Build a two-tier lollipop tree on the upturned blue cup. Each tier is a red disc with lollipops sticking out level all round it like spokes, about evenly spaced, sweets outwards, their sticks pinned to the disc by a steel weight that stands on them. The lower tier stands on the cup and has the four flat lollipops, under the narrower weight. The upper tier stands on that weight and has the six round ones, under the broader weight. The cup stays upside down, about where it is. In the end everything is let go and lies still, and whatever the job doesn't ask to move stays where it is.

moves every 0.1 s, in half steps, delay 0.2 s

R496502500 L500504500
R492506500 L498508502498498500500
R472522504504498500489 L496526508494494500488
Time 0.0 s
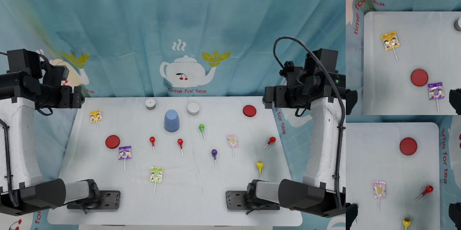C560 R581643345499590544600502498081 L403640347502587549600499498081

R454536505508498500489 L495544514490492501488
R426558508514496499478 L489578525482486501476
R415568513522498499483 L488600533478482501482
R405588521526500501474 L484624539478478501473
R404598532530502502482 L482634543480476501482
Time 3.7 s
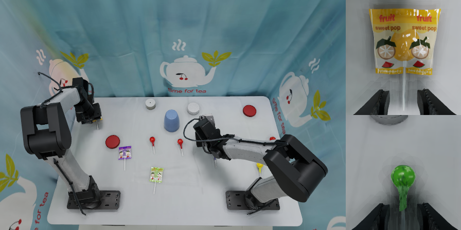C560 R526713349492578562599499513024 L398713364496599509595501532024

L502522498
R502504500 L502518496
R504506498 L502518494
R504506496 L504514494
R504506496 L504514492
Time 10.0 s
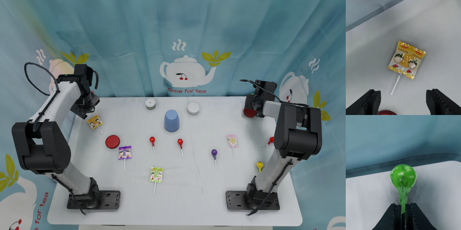C560 R591710391513576563598499481003 L398686363469594515548502588040

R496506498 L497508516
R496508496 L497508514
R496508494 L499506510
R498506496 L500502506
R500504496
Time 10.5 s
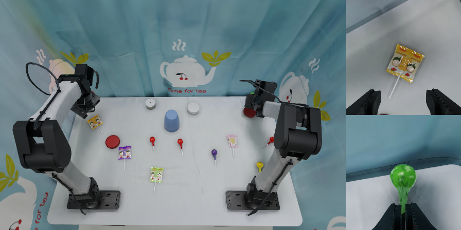C560 R591710391513575564598499481003 L397687364468593516548502588040

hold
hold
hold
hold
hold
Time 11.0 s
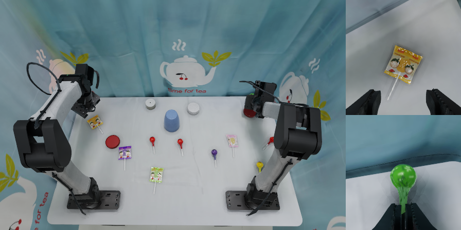C560 R591710391513576564598500481003 L397687365467593516548501588040

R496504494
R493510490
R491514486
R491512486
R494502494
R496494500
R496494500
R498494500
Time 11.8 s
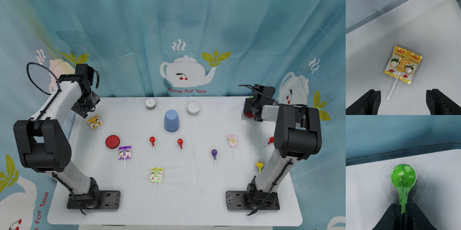C560 R590713388512576564598500482003 L397687365467593517548501588040

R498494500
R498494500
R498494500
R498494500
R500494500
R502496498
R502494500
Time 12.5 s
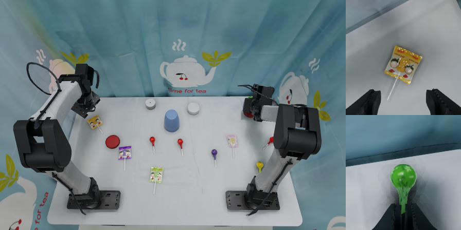C560 R590713388512576564598500482003 L397687365467593517548501588040

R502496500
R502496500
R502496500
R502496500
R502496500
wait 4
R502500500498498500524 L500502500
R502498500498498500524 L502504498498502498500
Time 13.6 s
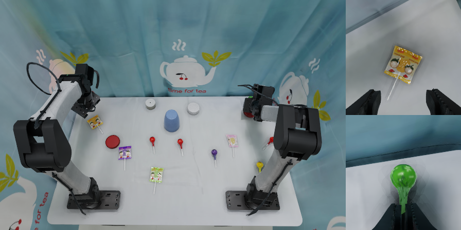C560 R590713388512576564598500481003 L397687365467593517548501588040

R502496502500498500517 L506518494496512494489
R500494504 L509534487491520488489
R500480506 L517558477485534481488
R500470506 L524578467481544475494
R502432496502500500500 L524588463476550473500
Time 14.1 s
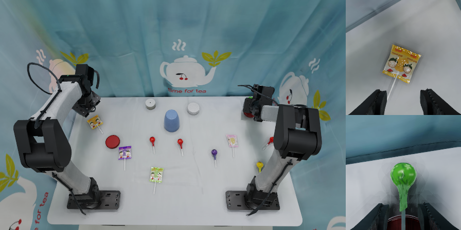C560 R590713387512577563598500481025 L399690365471594517554501584026

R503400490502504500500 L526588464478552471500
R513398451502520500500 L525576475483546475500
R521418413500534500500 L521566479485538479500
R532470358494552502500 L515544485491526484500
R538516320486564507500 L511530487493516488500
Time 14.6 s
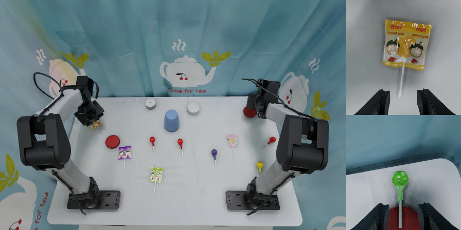C560 R590697384515574566597500478025 L401703359486599510573504568023

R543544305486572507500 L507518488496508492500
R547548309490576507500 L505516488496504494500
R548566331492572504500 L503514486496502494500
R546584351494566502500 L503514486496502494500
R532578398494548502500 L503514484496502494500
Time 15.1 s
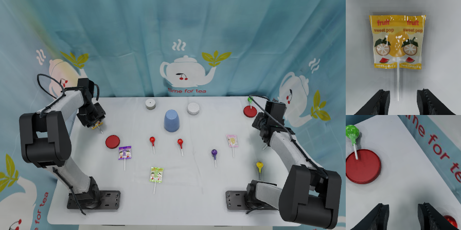C560 R595697350535575555583502445025 L403706359490599509579502561023

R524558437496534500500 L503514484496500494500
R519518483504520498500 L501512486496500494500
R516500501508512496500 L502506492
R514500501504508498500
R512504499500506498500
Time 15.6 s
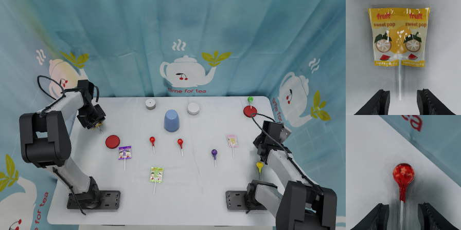C560 R599708332545578543568500427025 L403707358492599508579502561023

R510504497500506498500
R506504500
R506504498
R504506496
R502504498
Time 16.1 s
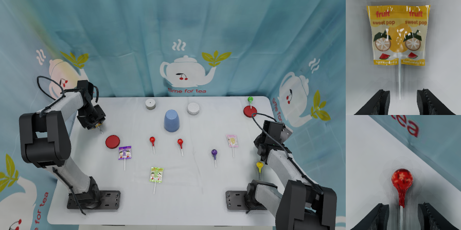C560 R600708333547577543566501425025 L403708357493599508580501561023

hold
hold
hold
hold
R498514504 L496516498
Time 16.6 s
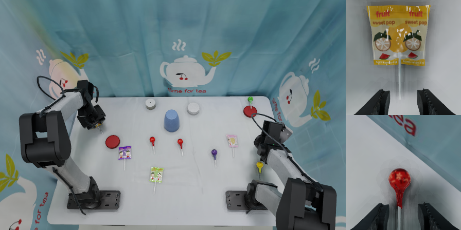C560 R600709332548577542566500425025 L403708357493599508580501561023

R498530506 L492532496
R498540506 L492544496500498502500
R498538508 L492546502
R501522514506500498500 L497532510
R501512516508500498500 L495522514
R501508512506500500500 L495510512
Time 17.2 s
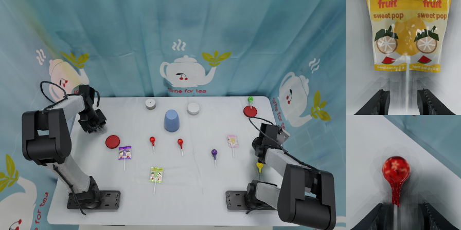C560 R600716332548578539565498424025 L402715355493600505579502561023

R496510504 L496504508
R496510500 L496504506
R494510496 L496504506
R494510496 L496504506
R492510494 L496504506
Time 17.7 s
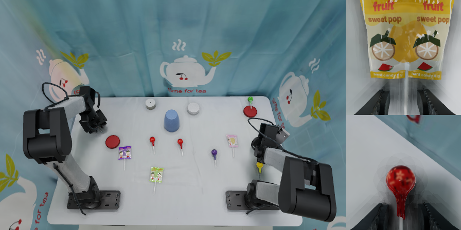C560 R601716334550576542564501423025 L402716356493600506579502561023

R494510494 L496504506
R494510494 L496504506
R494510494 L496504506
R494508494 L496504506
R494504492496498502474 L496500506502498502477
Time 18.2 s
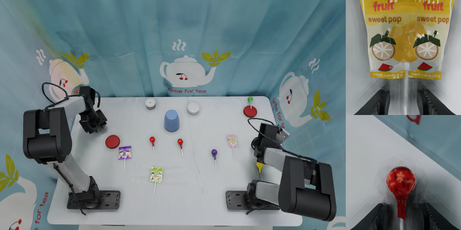C560 R601716334550576542564501423025 L402716356493600506579502561023

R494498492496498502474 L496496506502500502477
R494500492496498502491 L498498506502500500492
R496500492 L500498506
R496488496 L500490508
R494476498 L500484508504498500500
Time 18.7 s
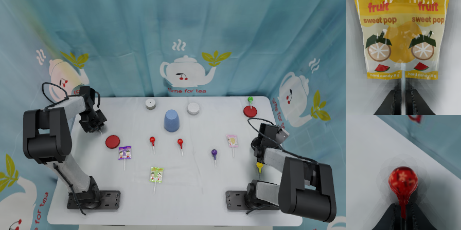C560 R601716334549576542564501423003 L402716356492600506579502561003

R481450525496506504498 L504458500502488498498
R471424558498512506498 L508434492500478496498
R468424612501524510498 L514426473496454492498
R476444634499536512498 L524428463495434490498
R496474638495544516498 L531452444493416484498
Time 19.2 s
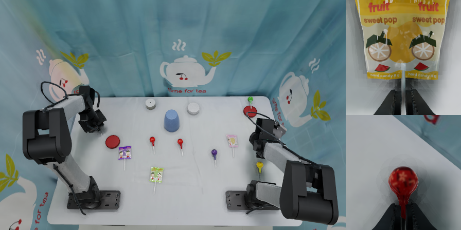C560 R595709342545580540565502424003 L403712354493600503574503567003

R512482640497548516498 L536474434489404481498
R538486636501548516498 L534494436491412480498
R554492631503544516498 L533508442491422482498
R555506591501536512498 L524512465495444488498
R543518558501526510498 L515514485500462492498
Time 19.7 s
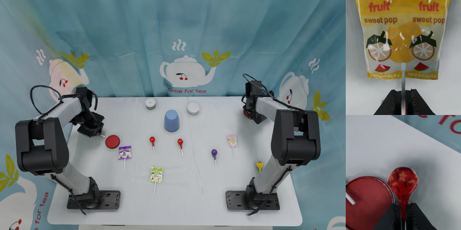C560 R596709373544586526544505410003 L408709343503600496535503594003

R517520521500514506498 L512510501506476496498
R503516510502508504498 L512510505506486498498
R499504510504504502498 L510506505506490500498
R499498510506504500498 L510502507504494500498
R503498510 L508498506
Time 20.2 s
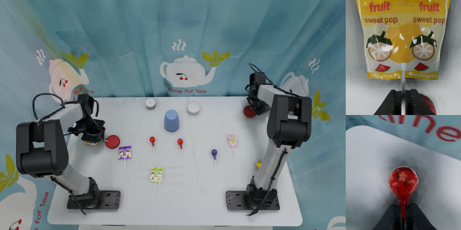C560 R600714378542588520534504406003 L409712340506600495521504598003

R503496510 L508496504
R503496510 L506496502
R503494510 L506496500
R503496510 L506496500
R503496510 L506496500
